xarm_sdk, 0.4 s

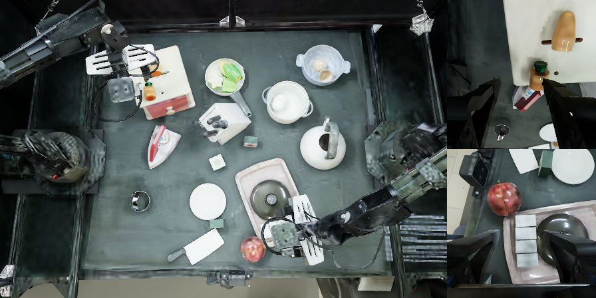R -202 -106 83, -8 54 -84, 98 18 2, 61. L 169 253 173, -9 0 -100, 21 -98 -2, 49. Camera -196 25 925, 24 1 -97, -1 -100 -1
right.set_servo_cartesian([-202.4, -106.3, 83.2, 178.4, -32.8, 101.5])
right.set_gripper_position(841)
left.set_servo_cartesian([169.5, 252.8, 173.1, -179.0, 4.8, 12.2])
left.set_gripper_position(679)

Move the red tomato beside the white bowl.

right.set_servo_cartesian([-223.9, -101.1, 88.0, 179.6, -34.6, 100.7])
right.set_gripper_position(850)
left.set_servo_cartesian([169.4, 252.9, 173.0, -179.0, 4.8, 12.2])
left.set_gripper_position(663)
